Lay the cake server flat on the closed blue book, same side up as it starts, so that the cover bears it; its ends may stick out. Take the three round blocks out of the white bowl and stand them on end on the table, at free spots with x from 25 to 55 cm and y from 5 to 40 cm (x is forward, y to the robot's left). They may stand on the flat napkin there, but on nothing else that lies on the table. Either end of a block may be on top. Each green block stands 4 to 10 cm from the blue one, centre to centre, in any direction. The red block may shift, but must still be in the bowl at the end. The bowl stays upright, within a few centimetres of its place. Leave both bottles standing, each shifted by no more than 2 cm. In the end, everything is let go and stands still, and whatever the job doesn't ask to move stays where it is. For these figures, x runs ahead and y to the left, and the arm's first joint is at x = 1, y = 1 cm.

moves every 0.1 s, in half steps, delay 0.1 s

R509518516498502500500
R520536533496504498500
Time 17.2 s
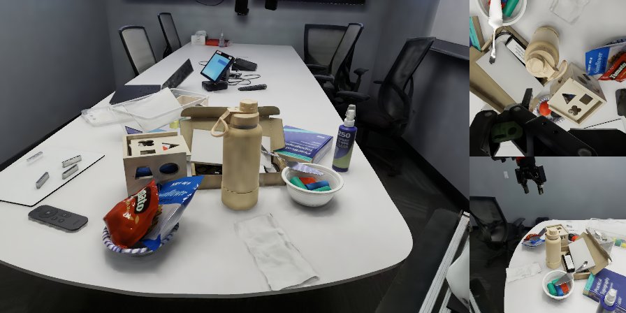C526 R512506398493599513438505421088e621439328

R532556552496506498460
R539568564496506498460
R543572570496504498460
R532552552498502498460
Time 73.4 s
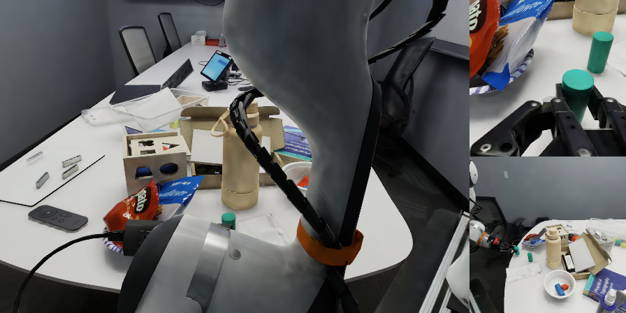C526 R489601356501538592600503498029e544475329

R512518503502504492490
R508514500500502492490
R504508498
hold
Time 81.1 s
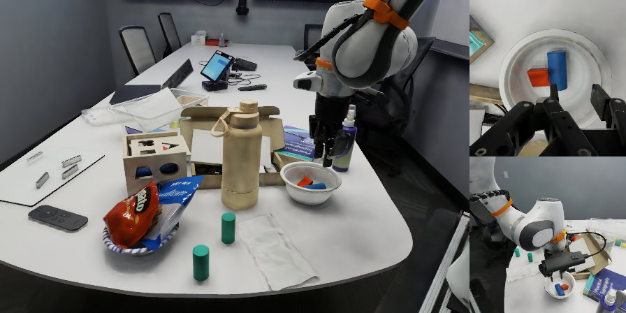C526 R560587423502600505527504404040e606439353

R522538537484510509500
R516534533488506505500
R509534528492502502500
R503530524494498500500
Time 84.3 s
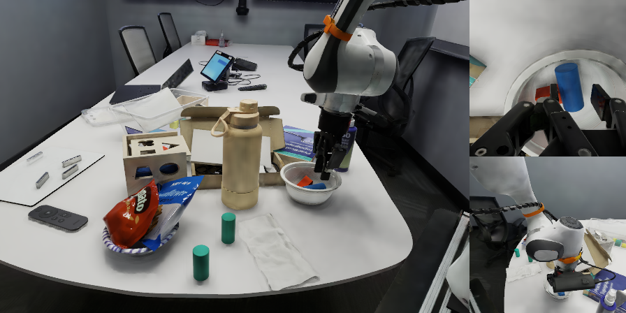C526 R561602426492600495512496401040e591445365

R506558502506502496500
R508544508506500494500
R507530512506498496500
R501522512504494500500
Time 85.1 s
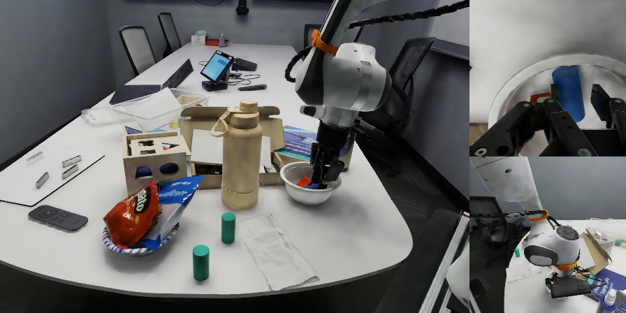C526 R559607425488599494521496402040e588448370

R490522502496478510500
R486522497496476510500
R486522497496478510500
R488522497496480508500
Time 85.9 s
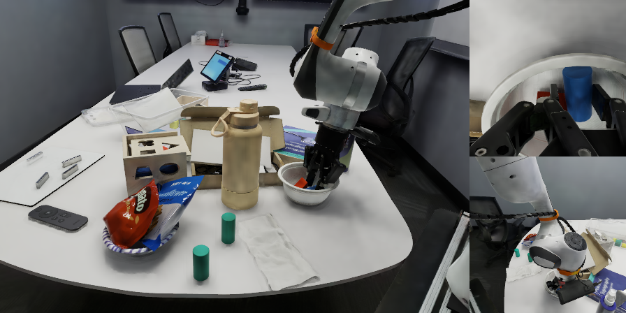C526 R557609424480597488537496407040e589449373

R500516500
R500516500
R500516500
R500514500
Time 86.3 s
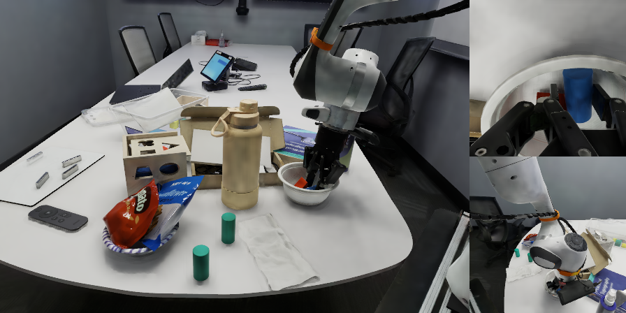C526 R556610424480597488538496408040e589450374

R500512502
R502508502500500498460
R504504502500502500460
R504500502500502500462
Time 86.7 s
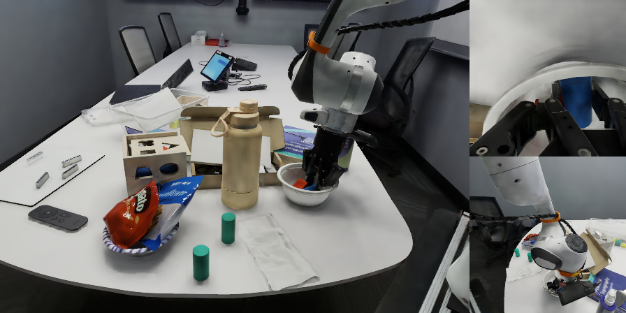C526 R556611424480597487538495408030e588451375

R504498502500500500470
R502498500500500500470
R502498500500500500470
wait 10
R500478498
R500458498
R500436498
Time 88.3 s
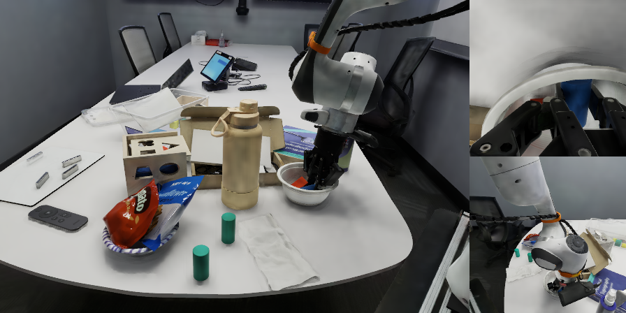C526 R557611425481597487539496408030e589450374

R498418492502502498490
R489402471510494494490
R480394451518486491490
R467398428527480487490
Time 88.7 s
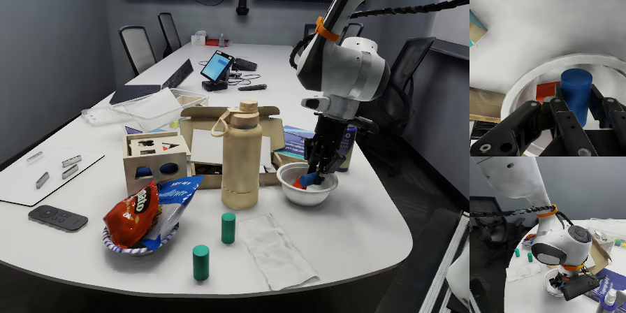C526 R555599425485598491545499411030e595445365

R462404418533478484490
R460418412539476484490
R456428410541476486490
R469450432530484493490
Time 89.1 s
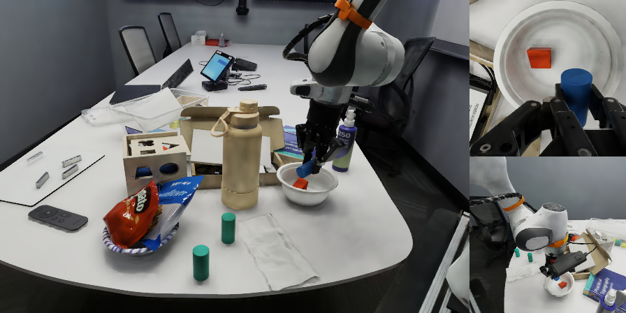C526 R549588414495600506559508419030e602440351

R467458434528484493490
R465464438530482491490
R470472453526488493490
R461476444528486495490
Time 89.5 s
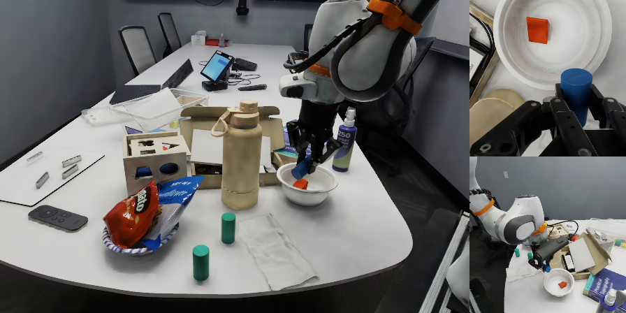C526 R544584407499599517567513427030e605438343

R457478440530484493490
R460482446526486495490
R455486440528484493490
R453490438528484491490
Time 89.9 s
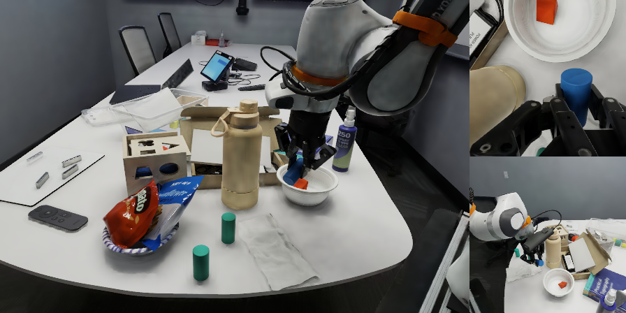C526 R537583397501595530576519437030e604438336

R457492444528486491490
R449494442530484491490
R441494441532482491490
R444496451528484493490
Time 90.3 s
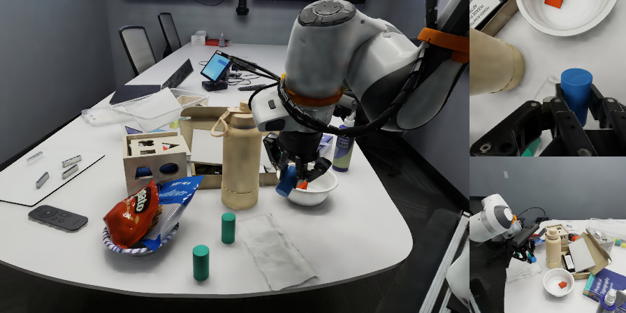C526 R531583388504589545583522449030e602439332

R436502445528482493490
R431508441530480491490
R427516437532476491490
R423522430532474491490
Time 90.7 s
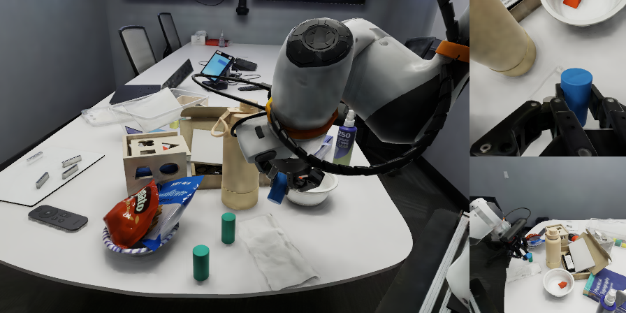C526 R526582382503580559590523463030e597440333

R425528430530472491490
R429534431528472491490
R433538431528472491490
R439542433528474491490
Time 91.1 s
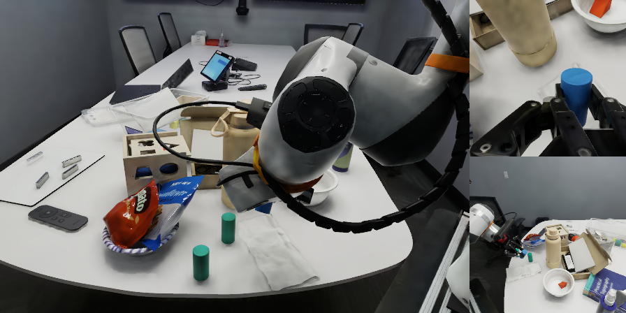C526 R519584376498566575596522483030e586443344

R447546435528474491490
R453550440528472491490
R458552448531472489490
R464552452533472489490
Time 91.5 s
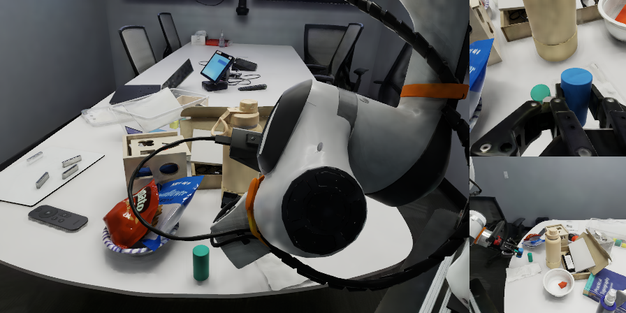C526 R512587370489550586599515504030e569452354

R468552456533472489490
R470552459532470491490
R474558463532472491490
R478560467528474493490
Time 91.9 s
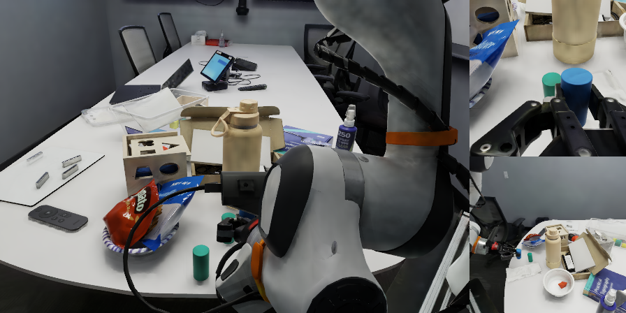C526 R509592366478535591598505521029e555463355

R481556469522478495490
R485552473514486499490
R487544479508492500490
R489538481504494502490
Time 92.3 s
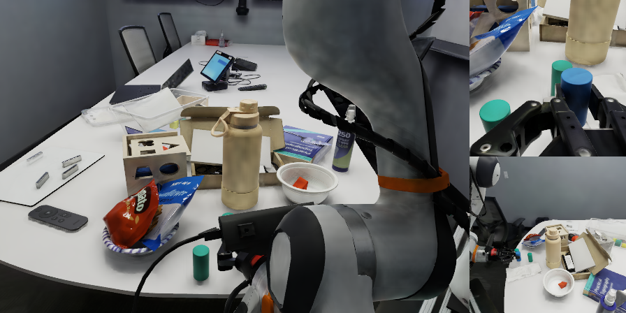C526 R508598365473528592596499528029e548471353

R491534484502496504490
R493534484502494504490
R493534484502494504490
R495532482502496504490
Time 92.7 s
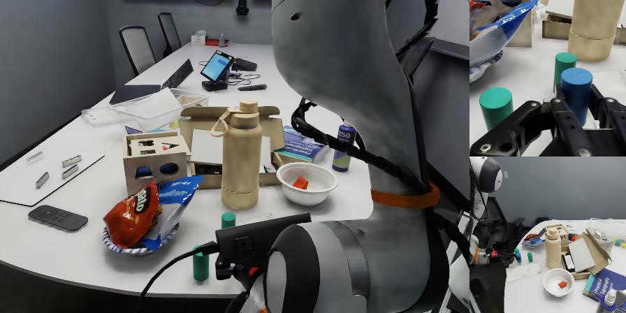C526 R507601365472526592596498530029e545475352

R497526482500496506490
R497520482500496506490
R497514484498496506490
R497512486498498506490
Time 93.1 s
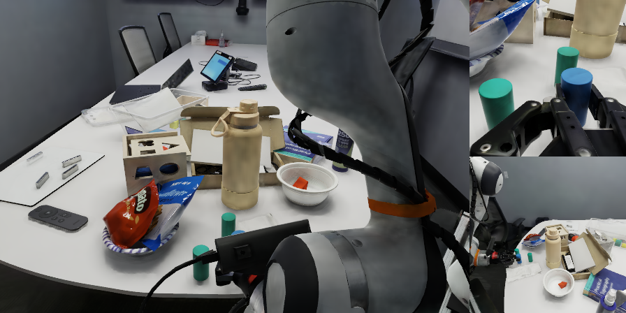C526 R507602364472526592595497530029e543477351

R497512486498498506490
R497512486498498506490
R497512486498498506490
R499510488
